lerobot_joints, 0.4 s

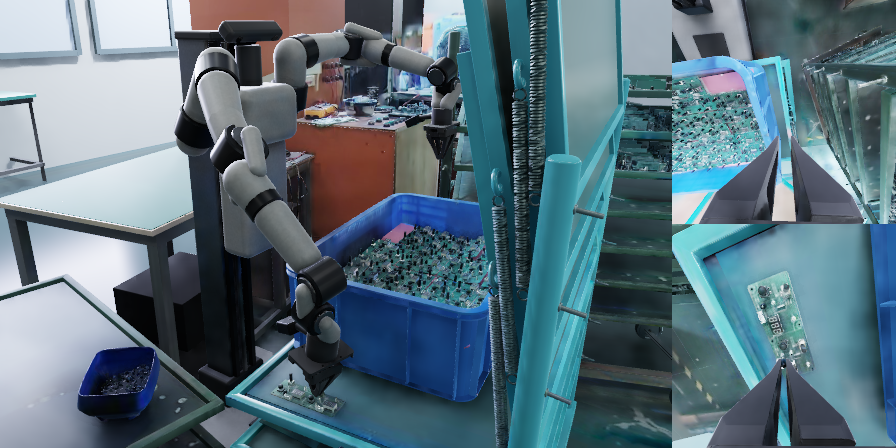R joints -58 28 -82 -34 -64 -62 -14, 407 -307 38, -17 6 -98, 25 97 1, 5. L joints -79 89 -74 -98 -107 -74 19, 278 460 313, 1 4 -100, 6 100 4, 14. Camera 916 -975 666, -54 77 -34, 82 57 0
{"right_j1.pos": -58.0, "right_j2.pos": 28.4, "right_j3.pos": -81.6, "right_j4.pos": -34.0, "right_j5.pos": -64.0, "right_j6.pos": -61.7, "right_j7.pos": -13.7, "right_grip.pos": 6, "left_j1.pos": -78.8, "left_j2.pos": 88.7, "left_j3.pos": -74.1, "left_j4.pos": -97.6, "left_j5.pos": -106.9, "left_j6.pos": -74.0, "left_j7.pos": 18.6, "left_grip.pos": 15}

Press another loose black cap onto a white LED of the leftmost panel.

{"right_j1.pos": -57.6, "right_j2.pos": 28.2, "right_j3.pos": -81.3, "right_j4.pos": -33.6, "right_j5.pos": -64.7, "right_j6.pos": -61.3, "right_j7.pos": -13.3, "right_grip.pos": 0, "left_j1.pos": -78.8, "left_j2.pos": 88.7, "left_j3.pos": -74.1, "left_j4.pos": -97.6, "left_j5.pos": -106.9, "left_j6.pos": -74.0, "left_j7.pos": 18.6, "left_grip.pos": 15}
